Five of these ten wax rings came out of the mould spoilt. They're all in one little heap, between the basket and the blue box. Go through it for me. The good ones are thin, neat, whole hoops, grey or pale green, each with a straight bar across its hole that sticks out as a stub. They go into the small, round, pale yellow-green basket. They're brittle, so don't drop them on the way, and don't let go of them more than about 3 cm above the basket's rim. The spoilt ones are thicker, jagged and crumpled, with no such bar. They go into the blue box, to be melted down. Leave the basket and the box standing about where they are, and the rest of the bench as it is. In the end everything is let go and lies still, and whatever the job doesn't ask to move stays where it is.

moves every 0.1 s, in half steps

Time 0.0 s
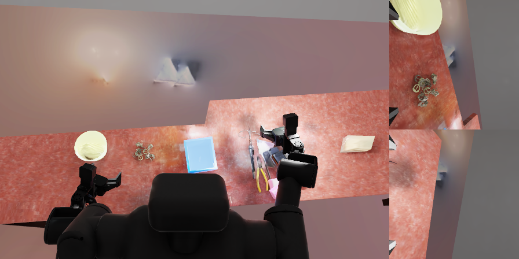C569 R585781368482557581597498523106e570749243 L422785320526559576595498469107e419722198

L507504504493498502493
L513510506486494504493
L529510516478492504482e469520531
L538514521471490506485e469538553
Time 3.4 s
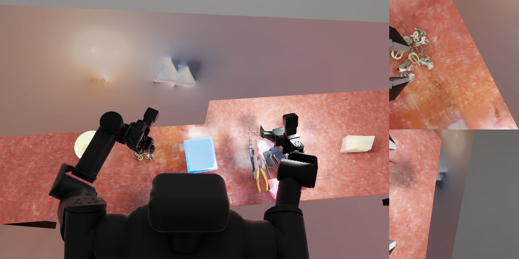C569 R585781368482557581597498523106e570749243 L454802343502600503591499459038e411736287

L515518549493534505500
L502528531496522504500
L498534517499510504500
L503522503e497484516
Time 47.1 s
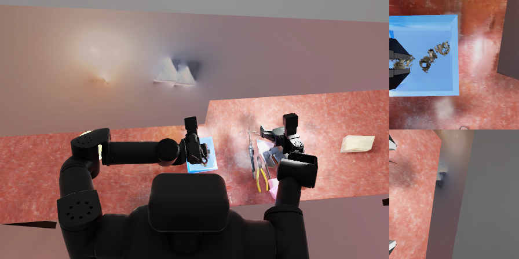C569 R585781368482557581597498523106e570749243 L513797333520597512597479512013e420723309

L498566496
L500546494
L503524497500500500521
L501510499500500500521
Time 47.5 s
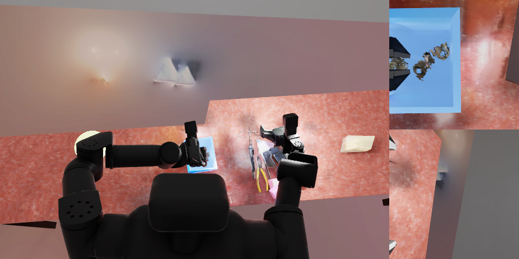C569 R585781368482557581597498523106e570749243 L512807332519597512597479513023e422726307

L501502499501502499517
L501500499500502500505
hold
hold
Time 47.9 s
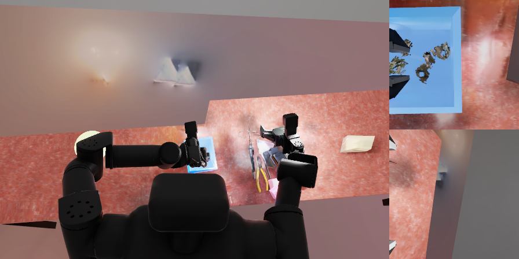C569 R585781368482557581597498523106e570749243 L512807332519597511597479512033e422726307

hold
hold
L501482501
L500462500
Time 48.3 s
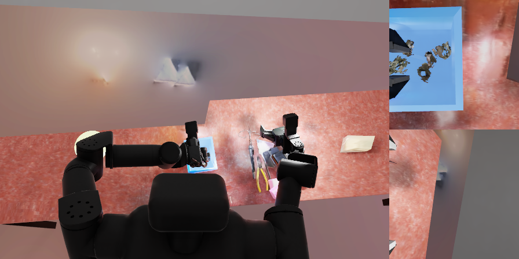C569 R585781368482557581597498523106e570749243 L512805332519598511597480512033e422725307

L496436504501498499500
L492420506
L468432512499490501500
L444450514497482503500
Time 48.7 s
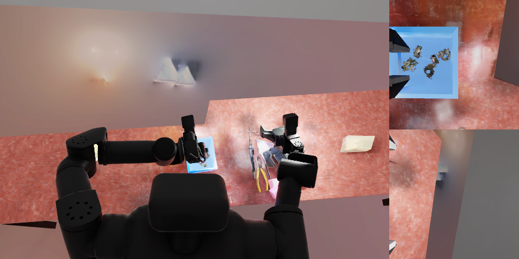C569 R585781368482557581597498523106e570749243 L508792333517598511597481517033e416721308

L410478519493472505500
L392492521490468508500
L379506520489464509500
L381508519490464508500
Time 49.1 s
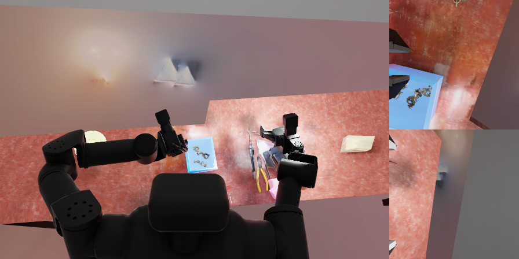C569 R585781368482557581597498523106e570749243 L489790337511599509592487537033e404718304

L381524519490466508500
L383536519490468508500
L386546518490468508500
L389548518492468509500
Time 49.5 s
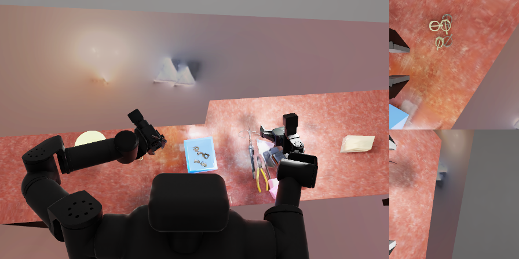C569 R585781368482557581597498523106e570749243 L465796340504600503581494558033e393714297

L418556513493476507500
L444564508496484504500
L473556500496494502500
L488546495e511524491
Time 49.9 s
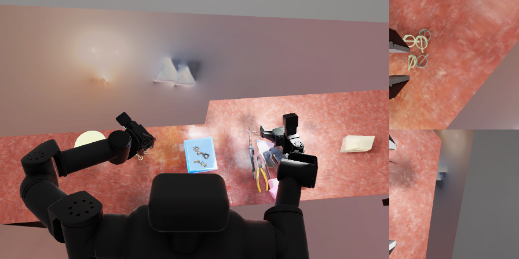C569 R585781368482557581597498523106e570749243 L452809343500600500574499568033e392716294

L500524497e508518491
L500510497
hold
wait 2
L501506499
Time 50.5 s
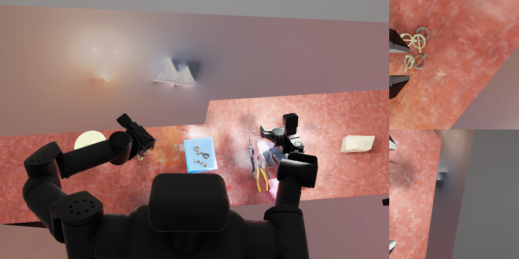C569 R585781368482557581597498523106e570749243 L452811343501600500574500568033e393718293

L501510499
L501512499
L500512500
L500512497
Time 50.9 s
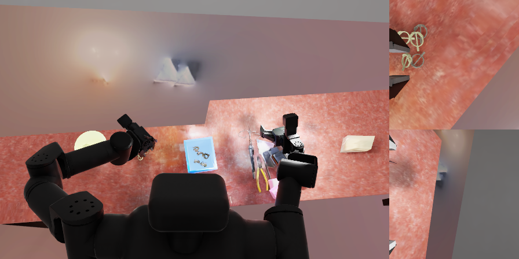C569 R585781368482557581597498523106e570749243 L452813343501600500574499568033e394719293

L500512497
L500512497
L499510499
L500510497
